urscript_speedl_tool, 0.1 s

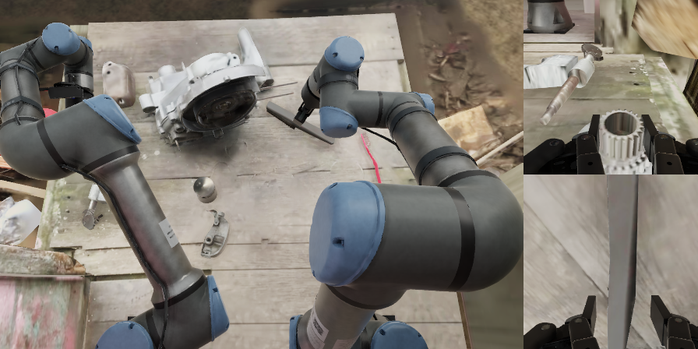R 115 905 523, -17 98 11, -52 0 -85, 49. L -510 952 429, 6 29 -96, -100 -1 -6, 38. Camera 979, 0 94 35, 100 0 0

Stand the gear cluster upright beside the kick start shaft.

speedl(in_tool([0.011, 0.002, 0.051, 0.00, 0.00, 0.00]), a=5) # right
rq_move(97) # right
speedl(in_tool([0.000, 0.000, 0.000, 0.00, 0.00, 0.00]), a=5) # left
rq_move(33) # left
